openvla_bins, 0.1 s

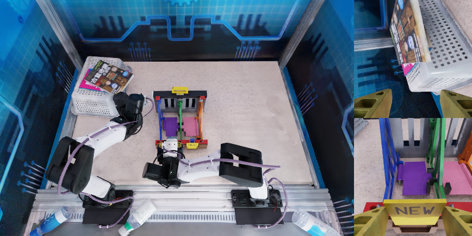R -28 114 937, -1 -62 78, 100 -2 0, 51. L -248 -76 960, -48 -50 73, 21 74 64, 45. Camera 970, -1 -49 -87

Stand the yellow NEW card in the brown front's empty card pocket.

128 127 128 128 128 128 110 128 128 128 128 128 128 123
